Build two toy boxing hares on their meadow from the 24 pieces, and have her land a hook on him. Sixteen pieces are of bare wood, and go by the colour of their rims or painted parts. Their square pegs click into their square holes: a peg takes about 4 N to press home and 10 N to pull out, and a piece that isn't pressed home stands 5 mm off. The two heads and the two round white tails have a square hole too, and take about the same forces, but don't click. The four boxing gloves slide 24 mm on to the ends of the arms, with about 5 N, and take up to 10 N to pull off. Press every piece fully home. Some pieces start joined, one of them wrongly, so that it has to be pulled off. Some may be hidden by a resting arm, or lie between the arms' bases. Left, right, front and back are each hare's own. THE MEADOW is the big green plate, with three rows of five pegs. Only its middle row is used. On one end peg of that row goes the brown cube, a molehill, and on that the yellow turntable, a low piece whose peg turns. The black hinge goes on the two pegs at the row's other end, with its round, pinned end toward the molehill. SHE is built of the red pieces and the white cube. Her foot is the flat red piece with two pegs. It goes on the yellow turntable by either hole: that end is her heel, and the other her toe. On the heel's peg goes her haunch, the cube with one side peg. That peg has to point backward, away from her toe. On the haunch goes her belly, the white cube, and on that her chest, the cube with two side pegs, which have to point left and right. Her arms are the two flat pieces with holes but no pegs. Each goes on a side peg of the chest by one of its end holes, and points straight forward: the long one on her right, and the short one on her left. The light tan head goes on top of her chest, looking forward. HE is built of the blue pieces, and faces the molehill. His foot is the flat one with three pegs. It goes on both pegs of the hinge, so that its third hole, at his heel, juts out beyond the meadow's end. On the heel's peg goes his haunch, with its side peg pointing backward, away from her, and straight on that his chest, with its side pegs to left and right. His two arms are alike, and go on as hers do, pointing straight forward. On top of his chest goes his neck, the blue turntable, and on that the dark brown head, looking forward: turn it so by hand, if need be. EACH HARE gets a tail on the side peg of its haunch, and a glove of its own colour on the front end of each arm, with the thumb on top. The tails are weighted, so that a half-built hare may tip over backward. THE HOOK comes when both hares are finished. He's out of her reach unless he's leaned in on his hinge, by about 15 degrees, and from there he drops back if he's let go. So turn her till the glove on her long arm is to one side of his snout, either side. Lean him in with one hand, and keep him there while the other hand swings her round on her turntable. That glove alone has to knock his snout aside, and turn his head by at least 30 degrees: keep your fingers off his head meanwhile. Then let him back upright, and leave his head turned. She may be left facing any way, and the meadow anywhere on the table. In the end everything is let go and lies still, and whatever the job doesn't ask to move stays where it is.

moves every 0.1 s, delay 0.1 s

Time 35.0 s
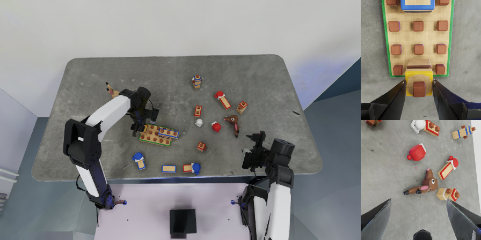C561 R570692329472567569514432572065 L458715357500600500478500402030

L499510497
L499511497497500501490
L499511497497500501490
L499510497
L500504499499500501490
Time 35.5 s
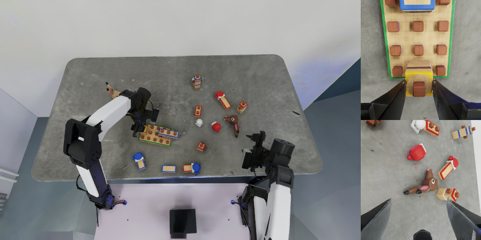C561 R570692329472567569514432572065 L458715357500600500478500402030

L500497501501500500490
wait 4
L500500500500500500524
L500500499500500499524
L500500499500500499520
hold
L501490500
L500482500
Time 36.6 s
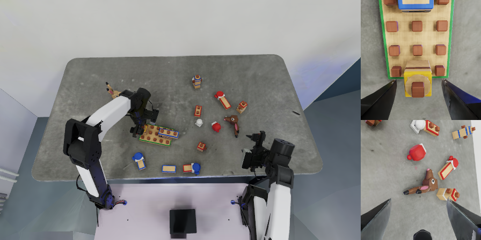C561 R570692329472567569514432572065 L458715357501600500478500402053

L499471500
L499466498
L504467500500504501500
L509470502501508502500
L518486505503514504500
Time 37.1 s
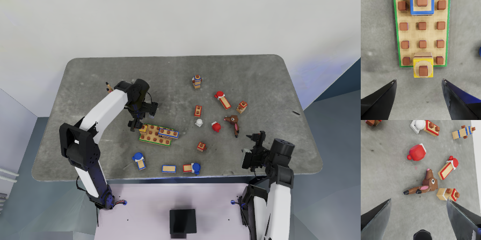C561 R570692329472567569514432572065 L459701358502600503475503403053

L523501507504517506500
L526508508505518506500
L527508511506518505500
L527508512507519504500
L527509512507519504500
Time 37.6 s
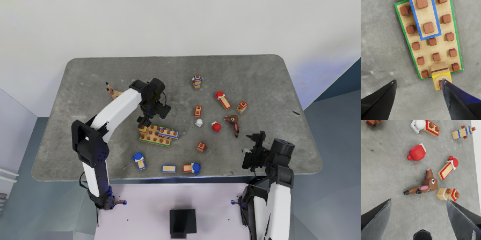C561 R570692329472567569514432572065 L471701361496599510450507414053

L527508512508519505500
L528508512508518505500
L528508512507518505500
L528508513507518504500
L528508512507519504500
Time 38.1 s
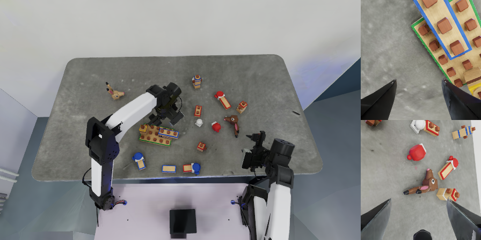C561 R570692329472567569514432572065 L483705365495598521428511431053

L529508512507519505500
L529508512507519505500
L528509511507518505500
L528508511508518505500
L529508512508519505500
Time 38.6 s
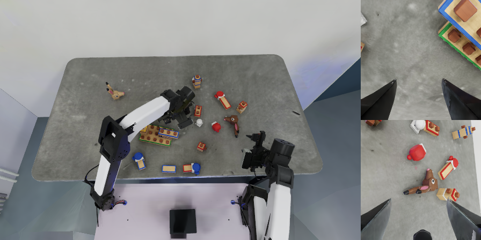C561 R570692329472567569514432572065 L498709371497594533409511460053

L529508512507519504500
L528509512507519505500
L527508511507518505500
L527508510507517505500
L525508510507516504500
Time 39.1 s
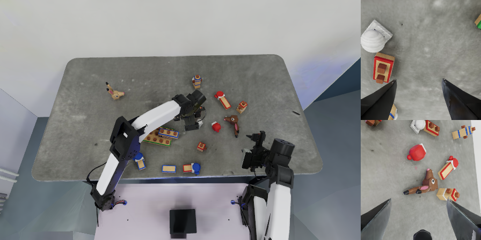C561 R570692329472567569514432572065 L511713375503591542401508489053

L522507509506514504500
L518506508505512504500
L512505506504508503500
L510505504503506503500
L509504504503505502500
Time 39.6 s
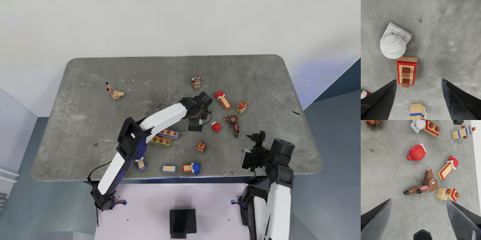C561 R570692329472567569514432572065 L520715378508588547400504509053

L509504503503505502500
L508504504503505502500
L508504504503505502500
L507505503503505502500
L506504503502504502500
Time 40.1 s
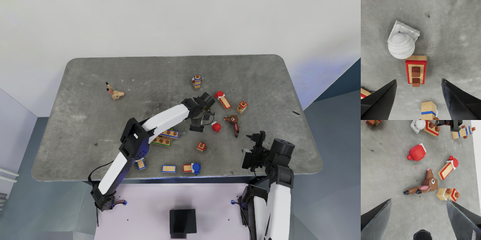C561 R570692329472567569514432572065 L524716379511586549401502517053

L504504502502502502500
L501504501
L500503501
L500503501
L500503501
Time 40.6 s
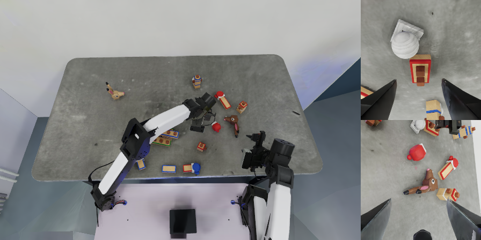C561 R570692329472567569514432572065 L525717380511586550402501520053

L500502501
hold
hold
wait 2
L501510506
L502520511
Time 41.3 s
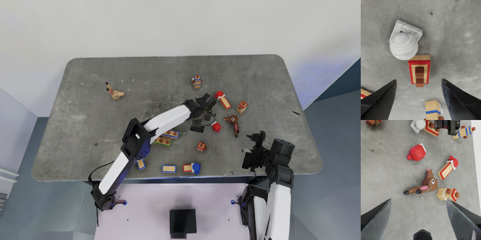C561 R570692329472567569514432572065 L525718380510585551402500520053

L501524513
L501520512
L502511509
L502508506
L501504504499500499490
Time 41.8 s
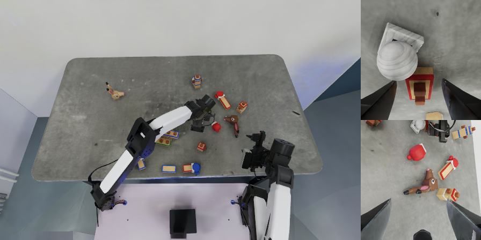C561 R570692329472567569514432572065 L526726385510585551402499519053

L500502502499500499490
L499501500499500500460
L498501500499500500460
L498501499499500500470
L498501499499500500471
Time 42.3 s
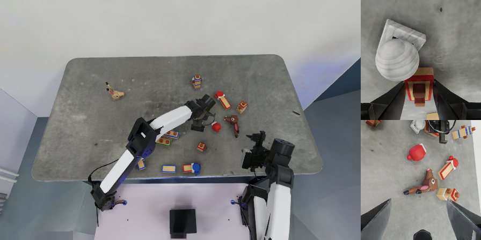C561 R570692329472567569514432572065 L526727386510585551402500519031

L498500499499500500471
L499501499
L498491499
L498480499
L497465499
L498453500
L486449496
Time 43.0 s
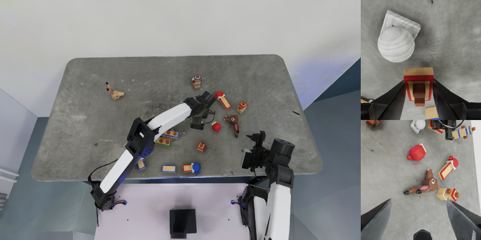C561 R570692329472567569514432572065 L525720385510586550402500520030

L474450491
L468455489
L467461488
L471473488
L475480490
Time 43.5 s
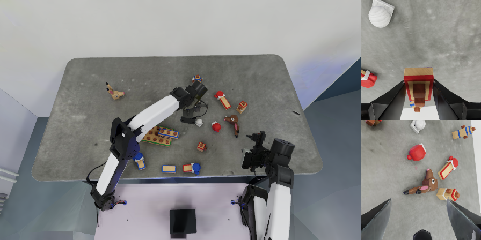C561 R570692329472567569514432572065 L513699381510586550402500519030

L477487491
L477488491
L473492490502501500490
L469495489
L468497489
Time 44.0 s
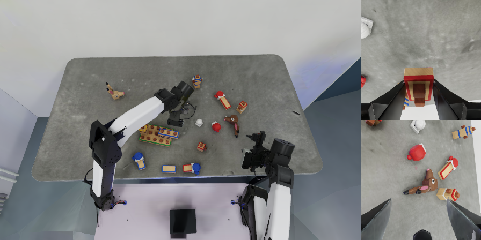C561 R570692329472567569514432572065 L499695375509587549402499520030

L481496495
L481497495
L475500491
L468499488
L480497495
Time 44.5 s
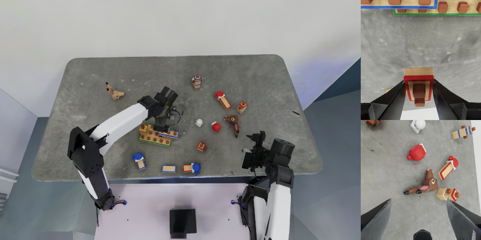C561 R570692329472567569514432572065 L484697369509587549402499520030

L480498494
L474500491
L467499489501501499490
L480497495
L481497493
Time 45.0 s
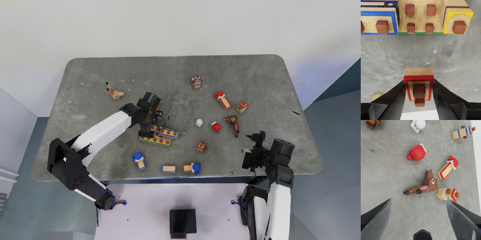C561 R570692329472567569514432572065 L471698364509587548402499520030

L475499490
L471499490
L482498495
L489500497
L490502497
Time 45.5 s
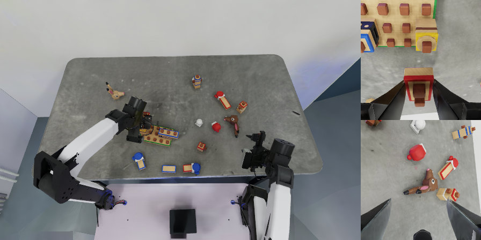C561 R570692329472567569514432572065 L460700359510587548402500520030

L492505498
L497507500
L500506502
L500504503
L500503503
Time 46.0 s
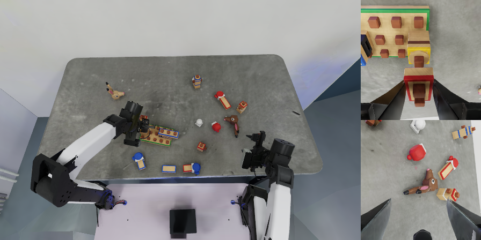C561 R570692329472567569514432572065 L457704357510587548402500521030

L500503502
L501503502
L501504503
L501502503
L501499503
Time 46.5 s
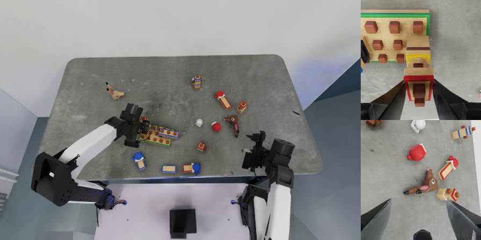C561 R570692329472567569514432572065 L457707357510587548402500521030

L501497503
L501497502
L501497502
L500498501
L500498501
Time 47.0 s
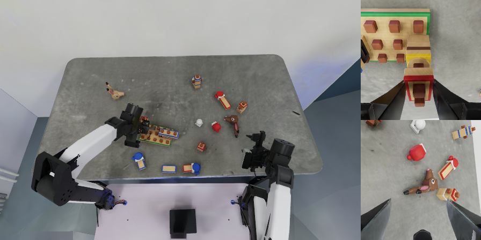C561 R570692329472567569514432572065 L457707358511587549402500521030

hold
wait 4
L501500501501501501490
L501501502502501501490
hold
hold
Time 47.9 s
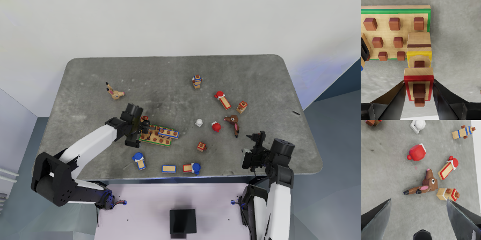C561 R570692329472567569514432572065 L458707358511586550402500522030

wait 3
L500501499
L500502499
L500503499
L500502500
L500503501
